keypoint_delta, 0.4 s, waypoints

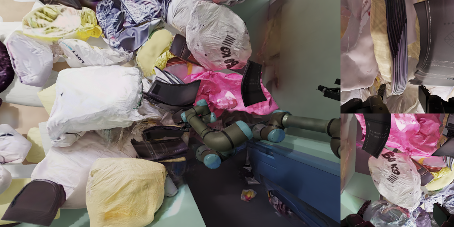R 779 650 106, -15 88 45, -95 0 -32, 88. L 215 1360 -162, -78 56 -29, -7 -54 -84, 50. Camera 1496, 10 99 -4, 99 -10 0

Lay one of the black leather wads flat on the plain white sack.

L493514497499495496498500504
